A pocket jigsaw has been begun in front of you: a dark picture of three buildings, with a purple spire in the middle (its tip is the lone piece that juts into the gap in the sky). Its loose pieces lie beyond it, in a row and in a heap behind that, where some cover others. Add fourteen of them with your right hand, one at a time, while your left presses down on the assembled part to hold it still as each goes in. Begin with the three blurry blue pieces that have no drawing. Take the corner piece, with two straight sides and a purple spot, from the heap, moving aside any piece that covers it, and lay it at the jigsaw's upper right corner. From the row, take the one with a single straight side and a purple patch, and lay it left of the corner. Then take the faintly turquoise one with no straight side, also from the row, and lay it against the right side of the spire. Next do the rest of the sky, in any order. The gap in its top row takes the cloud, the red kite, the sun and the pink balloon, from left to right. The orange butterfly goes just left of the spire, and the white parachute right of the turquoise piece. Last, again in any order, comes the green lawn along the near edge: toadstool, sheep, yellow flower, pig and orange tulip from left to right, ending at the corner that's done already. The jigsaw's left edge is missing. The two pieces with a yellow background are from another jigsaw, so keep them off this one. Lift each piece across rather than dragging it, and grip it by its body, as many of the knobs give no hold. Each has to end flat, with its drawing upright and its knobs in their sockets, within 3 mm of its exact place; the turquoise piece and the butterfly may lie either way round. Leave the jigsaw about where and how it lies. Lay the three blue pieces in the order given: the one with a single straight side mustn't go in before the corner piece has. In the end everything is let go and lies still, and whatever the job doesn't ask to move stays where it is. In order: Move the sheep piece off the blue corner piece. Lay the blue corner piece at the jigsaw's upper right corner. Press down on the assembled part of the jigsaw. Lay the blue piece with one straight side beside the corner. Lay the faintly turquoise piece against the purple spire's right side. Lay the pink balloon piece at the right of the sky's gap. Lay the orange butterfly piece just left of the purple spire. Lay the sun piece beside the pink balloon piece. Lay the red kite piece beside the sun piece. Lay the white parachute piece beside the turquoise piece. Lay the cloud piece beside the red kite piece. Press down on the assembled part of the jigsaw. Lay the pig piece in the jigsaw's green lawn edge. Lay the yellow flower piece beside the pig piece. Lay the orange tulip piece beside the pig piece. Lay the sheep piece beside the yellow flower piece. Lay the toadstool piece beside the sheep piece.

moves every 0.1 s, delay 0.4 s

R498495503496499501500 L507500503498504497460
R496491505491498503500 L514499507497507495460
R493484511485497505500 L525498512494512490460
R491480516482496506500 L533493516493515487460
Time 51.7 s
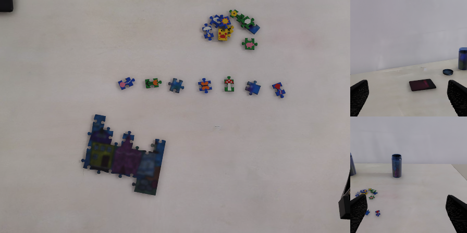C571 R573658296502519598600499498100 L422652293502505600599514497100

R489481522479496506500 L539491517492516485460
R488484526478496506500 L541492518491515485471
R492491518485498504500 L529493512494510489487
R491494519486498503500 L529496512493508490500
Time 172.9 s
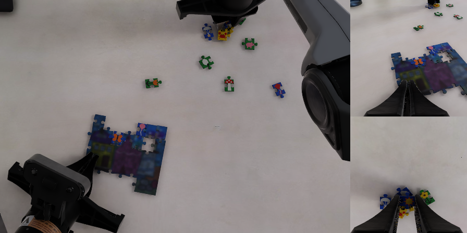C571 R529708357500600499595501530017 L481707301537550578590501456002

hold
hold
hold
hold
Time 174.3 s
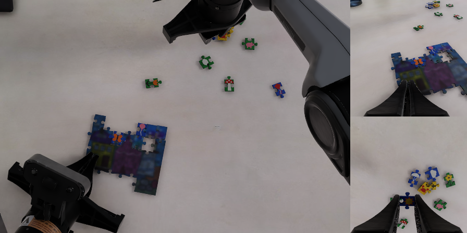C571 R522700347500600500585500553017 L481707301537550578590501456002

R474502474502484500500
R473503474501484500500
R472503473501483500500
R474503475501484500500
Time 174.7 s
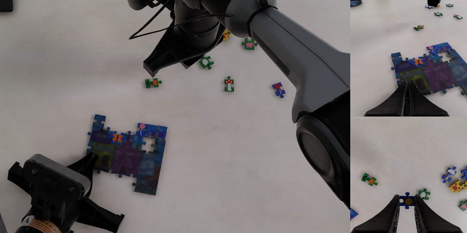C571 R514700337500600499574500567017 L481707301537550578590501456002

R475502474501484500500
R476502476501485500500
R479502479502486500500
R482502483502488500500
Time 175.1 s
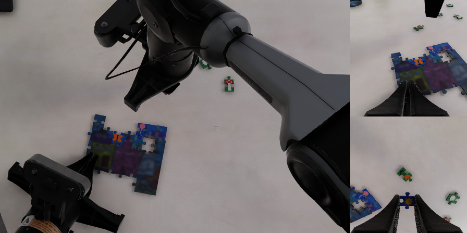C571 R505701327501600499561500579017 L481707301537550578590501456002

R486505486501487500500
R489507490501486500500
R492508493501486500500
R493508495501488500500
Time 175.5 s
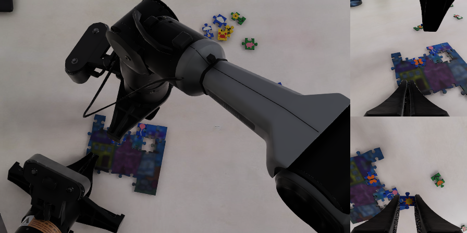C571 R498701318501600499548500588017 L481707301537550578590501456002

R495509497501488500500
R497512499501487500500
R498514500500487499500
R499515500500487499500
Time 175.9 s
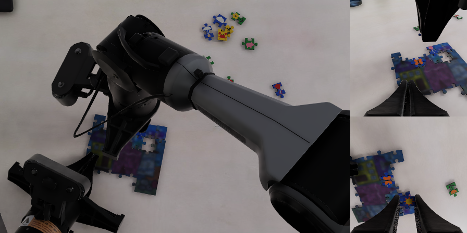C571 R495702314501600499536500593017 L481707301537550578590501456002

R499513499500491499500
R498509500500495500500
R498508499
R499507499
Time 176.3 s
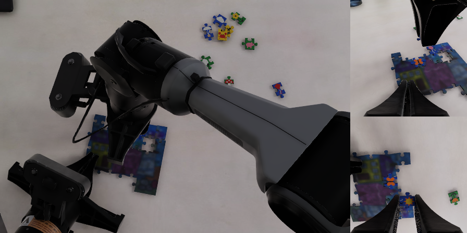C571 R494703314501600500524500597017 L481707301537550578590501456002

R499507500
R500507500
R500506499
R500504499
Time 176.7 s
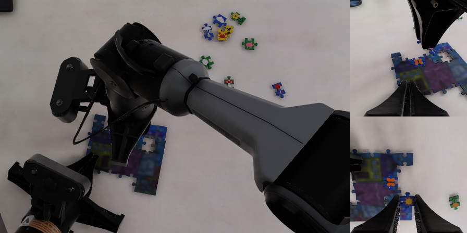C571 R494704314501600500519500598017 L481707301537550578590501456002

R499502499
hold
hold
hold
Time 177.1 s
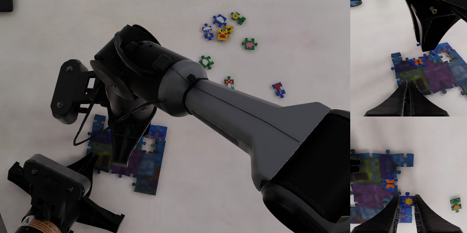C571 R494706314501600500518500598017 L481707301537550578590501456002

hold
R500501500
R500502500
R500503500
R500504499
R500504498500499500500
R500504498
R500503498
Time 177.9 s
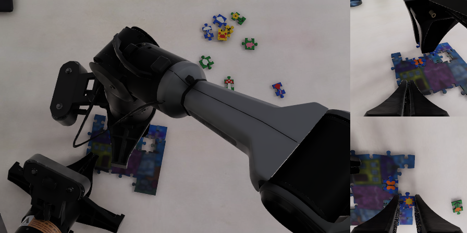C571 R494706314501600500518500598017 L481707301537550578590501456002

R500503499
R500502499
hold
hold
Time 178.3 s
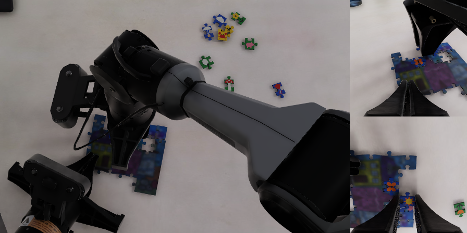C571 R494708313501600500517500599017 L481707301537550578590501456002

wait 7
R500500500500500500514
R500500500500500500505
hold
hold
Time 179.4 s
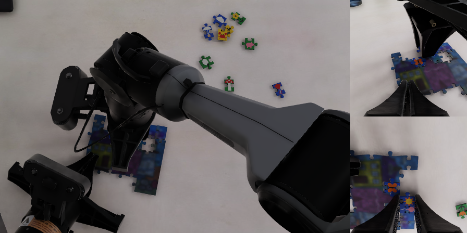C571 R494708313501600500517500599017 L481707301537550578590501456002

hold
hold
hold
R500498500
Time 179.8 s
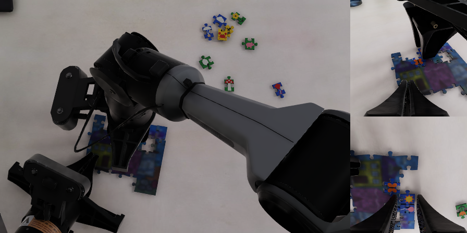C571 R494708313501600500517500599023 L481707301537550578590501456002

R500495500
R500489500
R500484500
R506479503500507500500
R513474505501515501500
R526477510501519501500
R537483512500520501500
R541490511499518500500
R542494511500517500506
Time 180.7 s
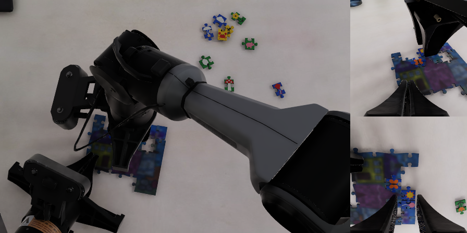C571 R495706313501600500519500598023 L481707301537550578590501456002

R542496511500517500506
R538496512501516501500
R538496513501517502500
R539497514502518502500
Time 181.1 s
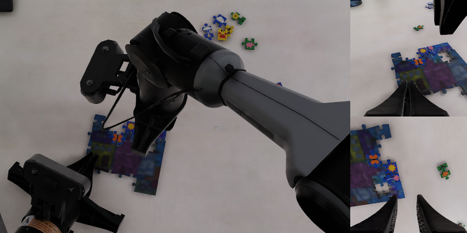C571 R506702316501600499538500593024 L481707301537550578590501456002

R538497513502517501500
R538497513501517501492
R540497513501517501492
R538497512501516501500
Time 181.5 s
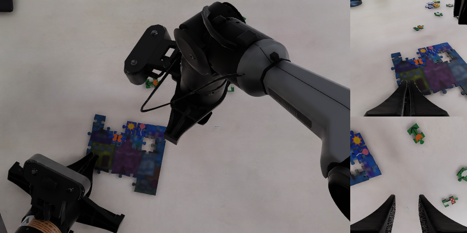C571 R519702319502600498553501585028 L481707301537550578590501456002

R538497512501516501500
R535497511502515501500
R531497510502514501500
R526497509502512501500
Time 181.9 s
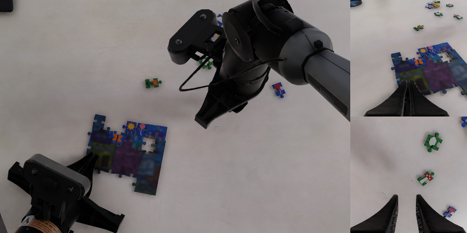C571 R532702323501600498567501574021 L481707301537550578590501456002

R516496506501508501500
R513498505501510501500
R511500505501512501500
R512502505501514501500
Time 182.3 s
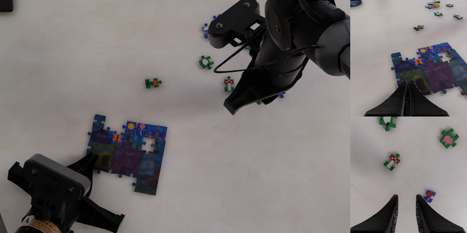C571 R543703326501600498577500564021 L481707301537550578590501456002

R511503504501513501500
R507506502500513501500
R504508501500513501500
R502509500499514501500
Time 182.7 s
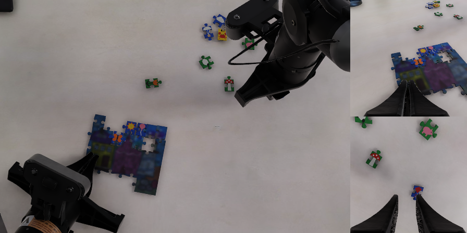C571 R547703328501600499583500556021 L481707301537550578590501456002

R502509501499514501500
R502506501500510501500
R502502501500506500500
R502500501500504500500
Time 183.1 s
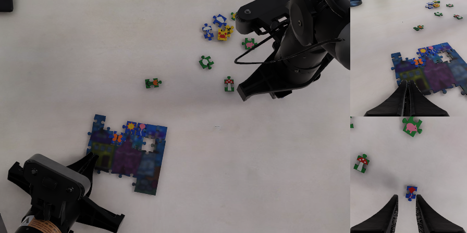C571 R548705329500600499589500546021 L481707301537550578590501456002

hold
hold
hold
hold
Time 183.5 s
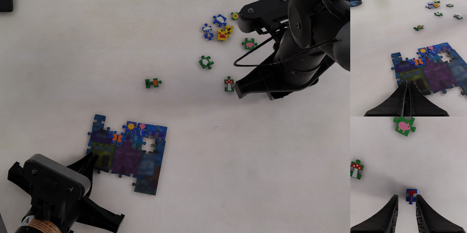C571 R549707329500600499592500538021 L481707301537550578590501456002

hold
hold
hold
hold
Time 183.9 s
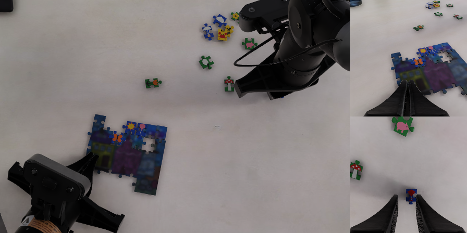C571 R549707329500600499593500537021 L481707301537550578590501456002

hold
R501502501
R503504502
R503507502
R502509502
R501507502
R500505501
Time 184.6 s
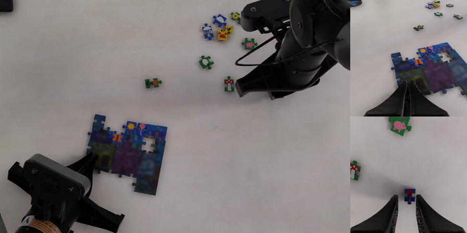C571 R549707329500600499593501536021 L481707301537550578590501456002

R500503500
hold
R500502500
R500502500
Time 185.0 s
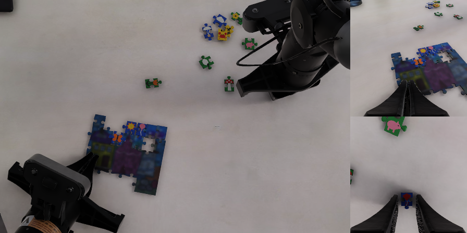C571 R550709329500600498594501535021 L481707301537550578590501456002

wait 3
R500502498
R500502498500500500488
R500502498500500500488
R500502497499500500495
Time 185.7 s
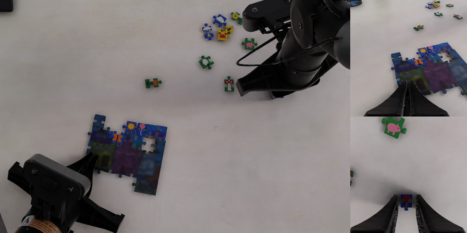C571 R550709330500600499594500535021 L481707301537550578590501456002

R500502497
R500502497
R500502497
R500499497
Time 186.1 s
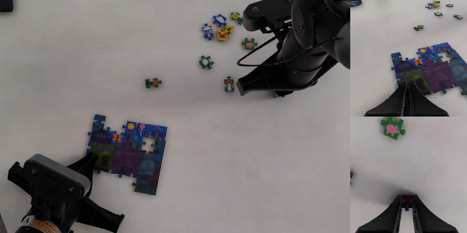C571 R550709330500600500594500535012 L481707301537550578590501456002

R500497497499500500506
R500491497
R500485497
R492480496499504500500
R484475496499507500500
R471476495500510500500
R461479494501509501500
R457482492501509501500
R456486492501509500500
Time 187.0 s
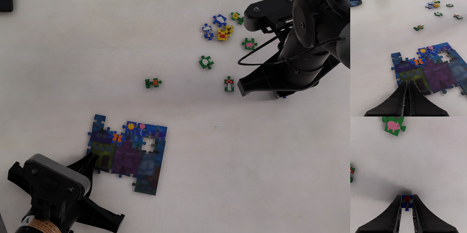C571 R550707329500600499594500534012 L481707301537550578590501456002

R455488492501509500500
R457490492501509500500
R458493492500509500500
R458494491500509500500
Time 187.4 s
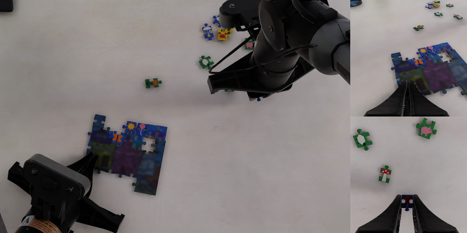C571 R538704326500600498597501525012 L481707301537550578590501456002

R459494491500509499500
R458494491500509499500
R458495491500509499500
R459495491500508499500
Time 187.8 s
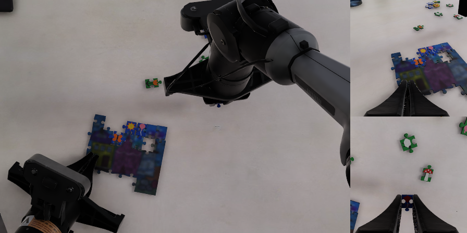C571 R523702323499600500599501516012 L481707301537550578590501456002

R460494491500508499500
R463494491500508499500
R467494492500507499500
R473494493500506499500
